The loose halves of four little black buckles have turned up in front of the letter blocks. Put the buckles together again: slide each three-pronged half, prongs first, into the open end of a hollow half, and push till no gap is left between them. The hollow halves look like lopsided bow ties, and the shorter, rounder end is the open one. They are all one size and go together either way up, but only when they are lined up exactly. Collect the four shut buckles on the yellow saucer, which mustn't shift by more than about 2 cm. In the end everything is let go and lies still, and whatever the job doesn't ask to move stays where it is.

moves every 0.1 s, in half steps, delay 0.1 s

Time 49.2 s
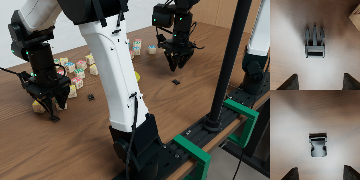C535 R540602431500600499583501556038 L444607373506600495558501581038

R503526492497496495500 L481490507507504510500
R505520491499496494500 L485488507506502508500
R503516492500496496500 L484484509506502508500
R503516492 L485484511506502508500
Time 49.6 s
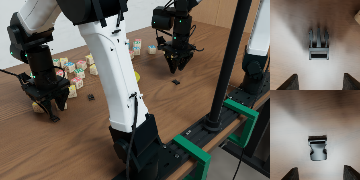C535 R540604431501600499583500556038 L444608373505600495559501580038

R501516493 L485484511506502508500
R501514493 L485484511506500508500
R501514493 L485484511506500508500
R501514493 L485484511506500508500
R501514493 L485484511506500508500
R501514493 L485484511506500508500
R501514493 L485484511506500508500
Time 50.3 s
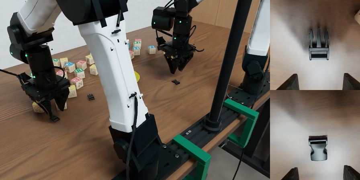C535 R540604431500600499583500556038 L444608373505600495560501580038

R503512492 L485484511506500508500
R503508497 L489484509506500508500
L491484509505500506500
L492484506504500505500
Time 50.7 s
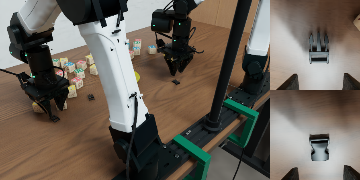C535 R540606430502600498582500557038 L443608373504600497560501580038

L494486505504500505500
L494486505504500505500
L494484505504500505500
L494486505504500505500
L494486505504500505500
L494486505504500505500
L494486507504500505500
L494484507504500505500
L494486507
L495488504
L495490504
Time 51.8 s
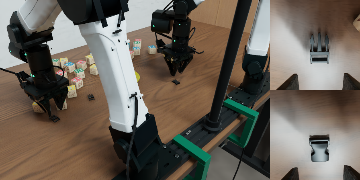C535 R540606430502600498582499557038 L442607373503600497560500580038

L495490504
L495490504
L495490504
L495490504
L496490506
L496490506
L495492504
L495492504
L495494504
L495492504
L495492504
L496494506
L496494506
L495492504
R502514499500502500500 L498508501
R504526498 L498518501
R505524497 L505520496
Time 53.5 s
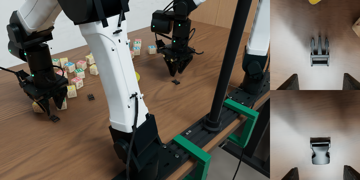C535 R540607430501600499582500557038 L441607374501600499559500580038

R505522497 L508524494
R500518500 L506526495
R502516499 L505524496
R502514499 L506526495
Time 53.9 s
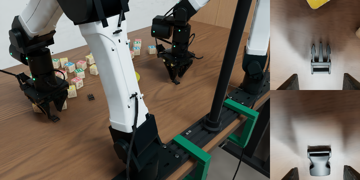C535 R541612430502600498582499557038 L441609374500600500559500581038

R502514499 L507528497
R500512500 L511530495495502494500
R502512499 L513532494495502494500
R500510500 L511532495495502494500
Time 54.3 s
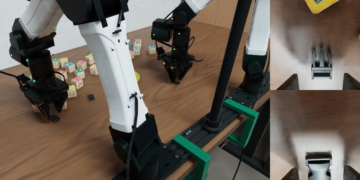C535 R541614430502600498582499557038 L441611374499600500559500580038

R501508497 L510528493495500494500
R499506498 L511526495495500494500
L511524495496500495500
L511522495496500495500
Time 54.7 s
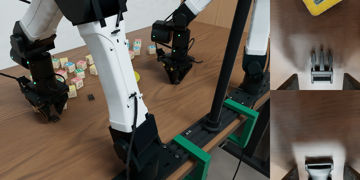C535 R541615430502600498582499557038 L441612374499600500559500580038

L513520494495500494500
L511518495495500494500
L509520496496500495500
L509518496496500495500
L511518495495500494500
L510518493495500494500
L511518495495500494500
L511518495495500494500
L511518495495500494500
L511518495495500494500
L511518495495500494500
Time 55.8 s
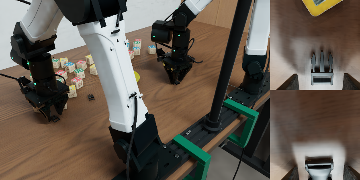C535 R541615430502600498582499557038 L441613374499600500559500580038

L509514496
L505508497
L504504498
hold
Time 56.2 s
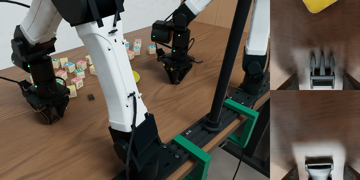C535 R541615430502600498582499557038 L442614373501600499559500580038

L504502498
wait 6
R500502500498502501462
R500502500498502501462
R504502498499502498483
R504502498497502499483
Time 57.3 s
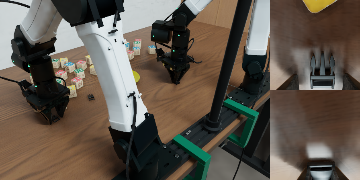C535 R541615430502600499582499557018 L442614373501600499559500580038

R504502498497502499483
R504502498
R504502498
R504502498
R504502498
R504502498
R504502498
R504502498
R504502498
R503472497497506499490
R502442495497512499490
R495424498499514503490
R453414489504522514490
R431416470506530517490
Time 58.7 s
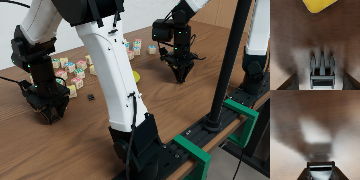C535 R544611428509600496584495553018 L442614373501600499559500580038

R438432467505532515490
R438448460504538514490
R436458452502542510490
R440464455502538508490
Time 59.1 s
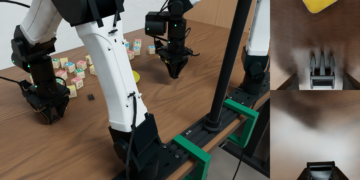C535 R536604421505600498590497543018 L442614373501600499559500580038

R442476452501542506490
R443482447500546504490
R445482453500540504490
R444488451500542504490
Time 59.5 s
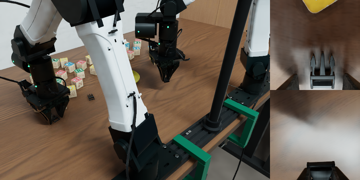C535 R527603412503600498596497528018 L442614373501600499559500580038

R441492448500544504490
R447492452500540504490
R453506460500540504490
R457514469500538504490
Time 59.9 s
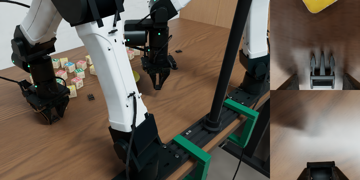C535 R520605403504600498599496511018 L442614373501600499559500580038

R461518474500534504490
R465512477501528506490
R470506487499522507490 L502502499500500500463
R475504494499518507490 L500502500500500500463
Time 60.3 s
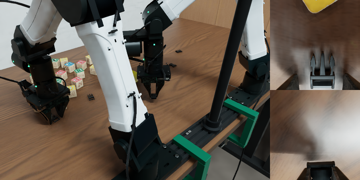C535 R517611399505600499600495495018 L442614373501600498559500580017

R479504498501514506490 L496496502501500502484
R485504500500512504490 L496496502501500502484
R491508500499508503490 L498496501500500500484
R494510501501508502490 L498496501
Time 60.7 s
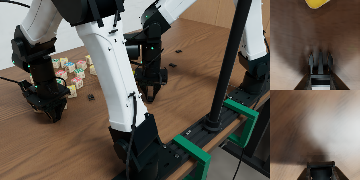C535 R515613398502600498599498490018 L442614373501600498559500580018

R499512503500508500490 L496496502
R503510503501506497490 L496496502
R505504502 L497496503
R503500503 L497496503
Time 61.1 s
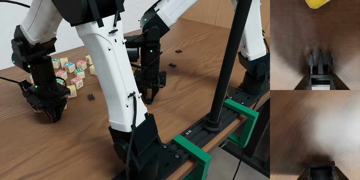C535 R514615398502600498599498487018 L442614373501600498559500580018

R503498503 L497496503
R503498501 L496496502
R503498501 L496496502
R503498503 L496496502
R502498504 L497496503
R502498504 L497496503
R502498504 L496496502
R502496504 L496496502
R502496504 L496496502
R502498504 L497496503
R502498504 L497496503
R502498504500502500533 L496496502
R502498504500502500533 L496496502
R502498504500500500523 L497496503
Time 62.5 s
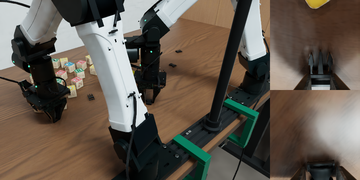C535 R514615398502600498599498487050 L442614373501600498559500580018

R502496504 L497496503
R501496502 L497496503
R501496502 L496496502
R501496502 L496496502
R501496502 L497496503
R502496504 L499466503501506502490
R501496502 L502436504501510502490
R501496502 L493412510504514505490
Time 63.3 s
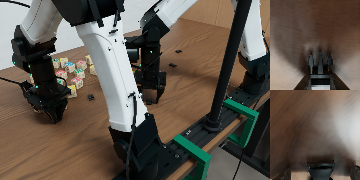C535 R514615398502600498599498487050 L445614371506600495560501580018

R503468507500496500500 L494406534514522516490
R506438513500490500500 L505408548518532520490
R498412514500486504500 L528420547516536517490
R488408536498478514500 L543440542515538513490
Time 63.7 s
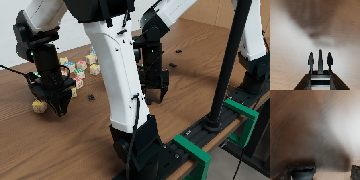C535 R519613399510599499599490490050 L450604372505600494569501573018

R486414561496472520500 L555458534513536509490
R501428579498466514500 L564468530510536507490
R515448581499460512487 L567472531510536507490
R523462579498456510487 L567472531510536508490
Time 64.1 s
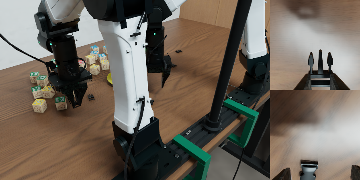C535 R519604408505600498600495499047 L461602375504600494580500561018

R531472582499456507494 L567474531512536508490
R531476582499456507500 L565474532511534506490
R531478582499454507500 L565476532511534506490
R531476581499454507500 L568478533511534506490
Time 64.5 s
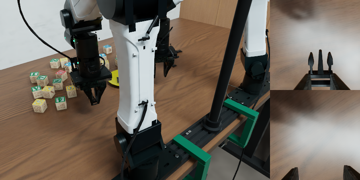C535 R525603421505600498599495516038 L474601378503600494589500545018

R531476581499452507500 L569478530511534504490
R530476579500452509500 L570478532512532503490
R530478579500452509500 L570478532512530503490
R531478581500452509500 L572478531512530503490
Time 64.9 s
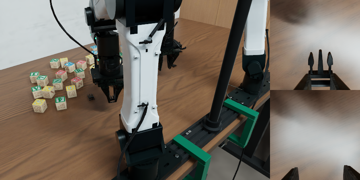C535 R530603435506600497594496534038 L486601381501600493597500526018

R531478581502452508500 L572480531512528503490
R529478581502454508500 L572480531512528501490
R525482579502454508500 L570484532513526500490
R519486575502458508500 L563488532513522500490
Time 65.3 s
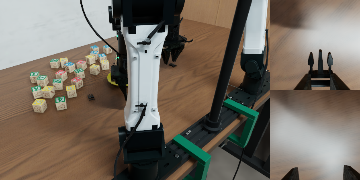C535 R537603448505600497586497550038 L499601383500600493600500507018

R510488566502460508500 L556492531513520500490
R503490558502466508500 L547494529511516499490
R498488547502474508500 L533494524509510500490
R494494540503480507500 L523500522508508498490
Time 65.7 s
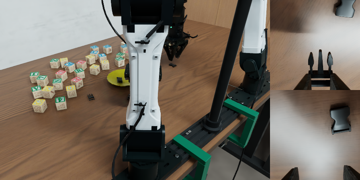C535 R541603456505600496577498563038 L508601385499600494600501495018

R491498533503484507500 L516504526511506499490
R489500529503486507500 L515506522510506498490
R493502528501488506500 L515506517508508498490
R495502527501490506500 L516504519510508498490
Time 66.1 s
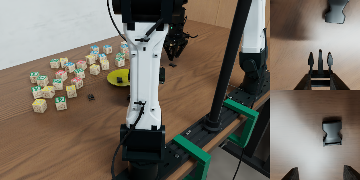C535 R542605459504600497572499569038 L510604385499600495600501492018

R496502524501492506500 L514506520510508498490
R495502522503492505500 L514506520508508498490
R495500518503494505500 L513500518508508498490
R496498515 L511494519508506498490
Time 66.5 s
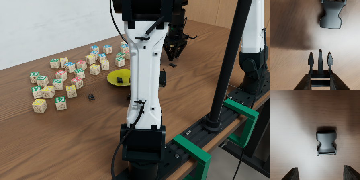C535 R542607462504600497570499572038 L511607386499600495600501490018

R499496512 L507490519510506498490
R498496510 L507490521510506498490
R498496510 L507490521510506498490
R498496510 L507488519510504498490
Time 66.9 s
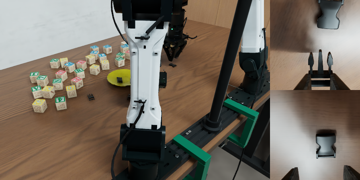C535 R541607462503600498569499572038 L511607386499600495599501490018

R498496510 L507488519510504498490
R498496510 L507488519510504498490
R497496508 L507488521510504498490
R496496506 L507488521510504498490
R495496504 L507488519508504498490
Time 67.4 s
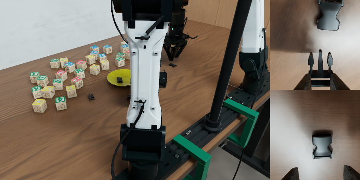C535 R542607463503600498569499573038 L511607386499600495599501490018

R495494504 L506488517508504498490
R495494504 L506488517508504498490
R495496504 L506488517508504498490
R495494504 L507488519508504498490
R495494504 L507488519508504498490
R495496503 L506488517508504498490
R495494503 L504488518508504498490
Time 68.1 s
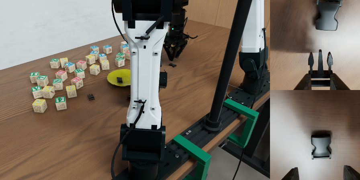C535 R542607463503600498569499573038 L512607386499600495599501489018

R495494503 L504488518508504498490
R495496504 L504488518508502498490
R495508504501502502500 L503498503504508498490
R498518505501504502500 L503506492500514500490
R503522501 L502510486497516499490
